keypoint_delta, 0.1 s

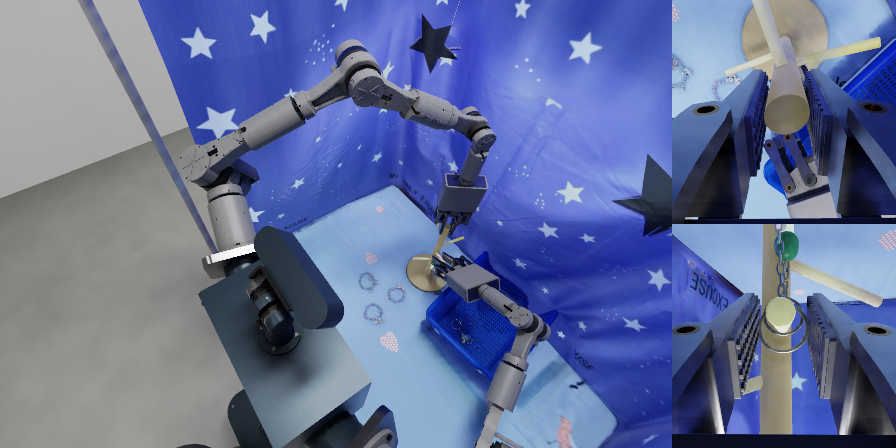R 314 965 556, -29 56 78, -94 0 -35, 24. L 307 849 587, 0 100 0, 100 0 -7, 19. Camera 1117, 0 82 58, 100 0 0

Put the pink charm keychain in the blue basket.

R506499487498502499506502502 L499502501493500502505499501
